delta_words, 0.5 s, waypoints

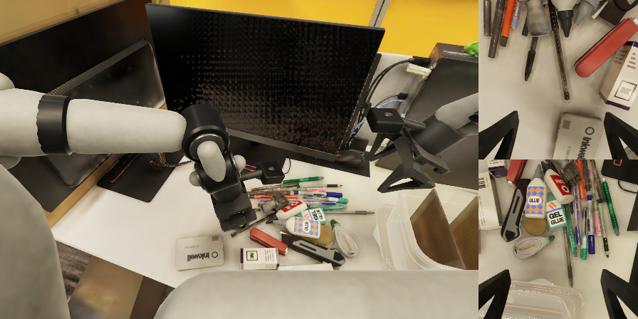R 272 346 302, -43 90 5, 12 0 99, 78. L -5 445 276, 19 98 9, 30 3 -95, 78. Base. Camera 538, 0 72 69, 100 0 0

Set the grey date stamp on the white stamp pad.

R right 0 tipaway 0 L right 64 down 18 away 48 tipaway 4 ccw 9 tipright 15 close 1 B500500500
